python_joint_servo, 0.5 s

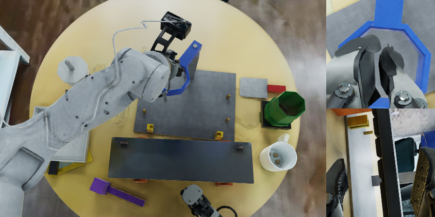R joints -113 -57 62 -100 -160 29 -23, 240 -43 90, 59 81 0, 12 -9 99, 56. L joints 23 -70 -35 -87 41 29 -71, 574 48 263, 58 -22 -79, -37 -93 0, 0. Camera 221 22 918, 31 5 -95, 16 -99 0
right.servo_j([-1.970, -0.996, 1.086, -1.739, -2.789, 0.502, -0.394])
right.gripper.move(0.056)
left.servo_j([0.405, -1.217, -0.602, -1.523, 0.715, 0.506, -1.238])
left.gripper.move(0.000)

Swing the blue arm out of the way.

right.gripper.move(0.055)
left.servo_j([0.504, -1.222, -0.579, -1.447, 0.722, 0.456, -1.088])
